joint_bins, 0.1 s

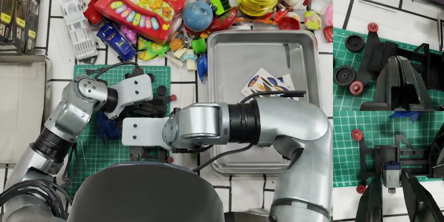R joints -82 -28 74 -19 72 72 -3, 177 19 49, 0 30 -95, 100 0 0, 19. L joints -32 34 -25 -2 -2 39 -68, 235 37 26, -4 -74 -67, -96 -16 23, 0. Camera 114 0 734, 17 1 -98, 6 -100 0

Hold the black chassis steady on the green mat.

126 129 130 128 128 127 129 0 128 128 128 128 128 128 128 0
